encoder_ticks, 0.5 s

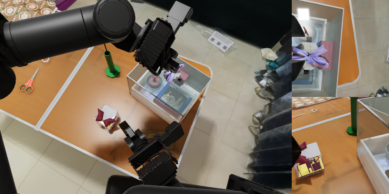R joints -21 -19 81 -129 -90 -42 -69, 294 147 143, 54 54 -65, -46 -45 -76, 0. L joints 79 146 86 -99 150 45 63, 493 27 260, 38 -18 -91, -42 -91 1, 40. Camera 145 46 813, 37 6 -93, 15 -99 0
1809,1835,2972,580,1024,1572,1263,0,2946,3714,3030,923,3750,2556,2765,40

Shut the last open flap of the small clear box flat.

1810,1837,2971,578,1027,1571,1264,0,2924,3616,3040,846,3770,2584,2774,42
